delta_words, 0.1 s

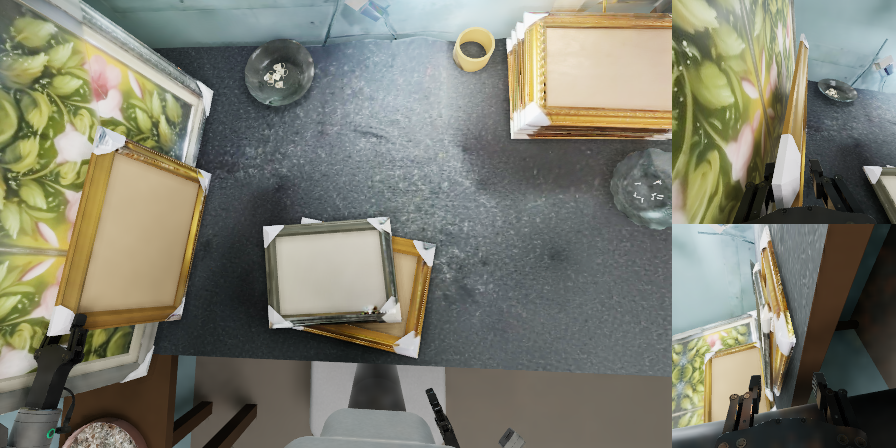R 117 849 -262, -37 16 92, 6 99 -15, 49. L -534 606 -81, 5 27 96, 97 -23 2, 33. Camera 880, -11 99 13, 99 11 0

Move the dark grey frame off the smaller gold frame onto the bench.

R right 0 open 1 L down 1 near 21 tipnear 1 ccw 1 open 1
